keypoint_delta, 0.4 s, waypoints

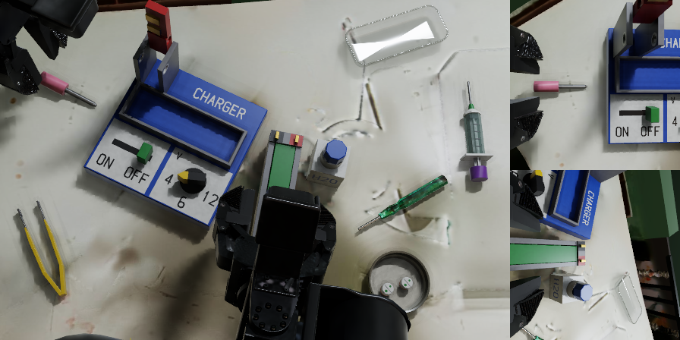R 90 788 220, 13 64 75, 98 0 -18, 54. L -190 799 386, 15 99 -6, -42 1 -91, 28. Camera 857, 8 95 31, 100 -8 0

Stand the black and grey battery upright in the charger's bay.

R499533499500500501500500501 L501502499501500504498501495
